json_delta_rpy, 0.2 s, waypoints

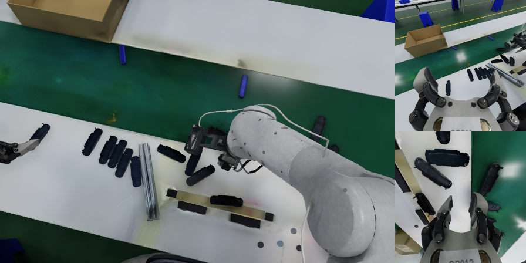R 451 -22 46, 7 23 -97, 100 -8 5, 39. L 357 440 249, 89 -37 -26, -39 -92 -1, 126. Camera 135 -21 975, 37 9 -92, 23 -97 0

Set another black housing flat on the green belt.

{"right": {"position": {"x": -48.6, "y": -16.7, "z": 0.8}, "rotation": {"roll": 0.1, "pitch": 1.0, "yaw": 6.0}}}
